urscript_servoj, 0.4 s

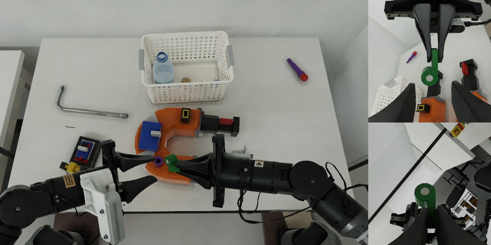R joints 40 57 -41 80 39 48, 139 -2 297, 17 95 -28, -77 -5 -63, 7. L joints -30 43 -42 -58 46 104, 134 67 304, 34 -87 -36, -78 -5 -63, 35. Camera 2 5 856, 39 -1 -92, -1 -100 1
servoj([0.6900, 0.9935, -0.7156, 1.3893, 0.6809, 0.8461]) # right
rq_move(234) # right
servoj([-0.5217, 0.7480, -0.7320, -1.0102, 0.8038, 1.8136]) # left
rq_move(154) # left

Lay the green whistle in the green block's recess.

servoj([0.6908, 0.9937, -0.7157, 1.3893, 0.6818, 0.8537]) # right
rq_move(255) # right
servoj([-0.5559, 0.7854, -0.7225, -1.0440, 0.7550, 1.8541]) # left
rq_move(150) # left
